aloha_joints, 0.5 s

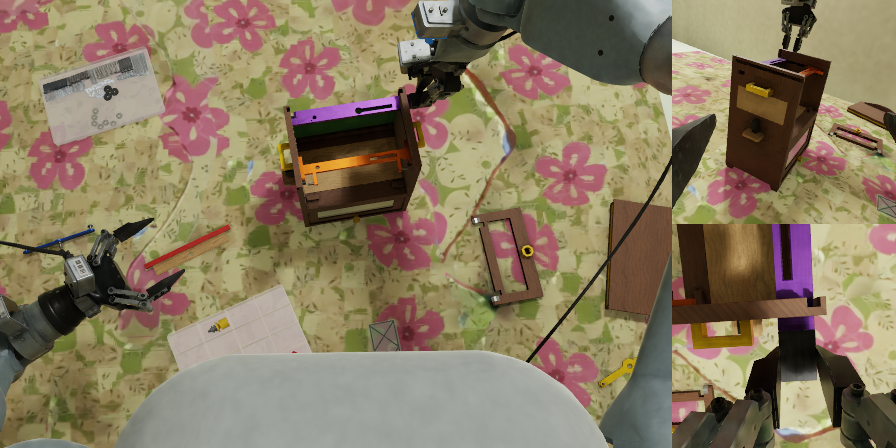R joints 29 66 -102 61 47 -8 -51, 563 -143 246, -4 23 -97, 99 14 -1, 24. L joints 94 -43 -28 -80 -55 -30 65, 312 249 292, 55 -84 -3, -82 -54 19, 100. Camera 97 6 1200, 26 0 -97, -2 -100 0
[1.638, -0.751, -0.480, -1.403, -0.963, -0.523, 1.137, 0.99, 0.506, 1.145, -1.777, 1.070, 0.814, -0.148, -0.897, 0.23]

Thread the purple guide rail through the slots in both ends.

[1.638, -0.751, -0.480, -1.403, -0.963, -0.523, 1.137, 1.00, 0.505, 1.143, -1.774, 1.075, 0.815, -0.151, -0.895, 0.00]
